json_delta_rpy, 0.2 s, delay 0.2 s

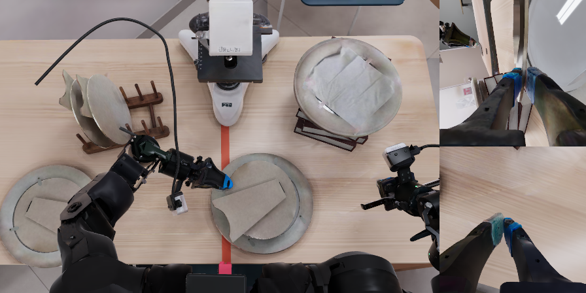R 235 -334 117, 45 14 -88, 30 -95 0, 0. L 242 -10 103, -28 -88 -38, 11 37 -92, 3. Camera 7 3 998, 34 1 -94, -2 -100 -1

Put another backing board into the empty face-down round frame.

{"left": {"position": {"x": 1.6, "y": -1.2, "z": -12.0}, "rotation": {"roll": 0.0, "pitch": -0.1, "yaw": -0.1}, "grip": 0.00}}
